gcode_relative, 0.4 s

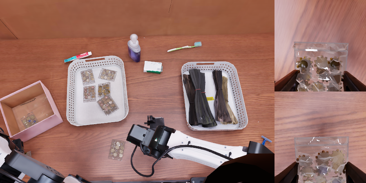R 160 -22 85, 22 -6 -97, 3 -100 7, 52. L 109 499 81, -15 15 -98, 93 35 -9, 52. Camera 6 58 896, 42 -1 -91, -3 -100 0

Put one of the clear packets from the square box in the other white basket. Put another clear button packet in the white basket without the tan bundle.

T1 G91 G1 X0.0 Y-1.7 Z-2.2 A-0.1 B0.0 C-0.4 S11.0
T2 G91 G1 X1.1 Y-0.3 Z-2.0 A0.0 B0.4 C0.0 S10.4
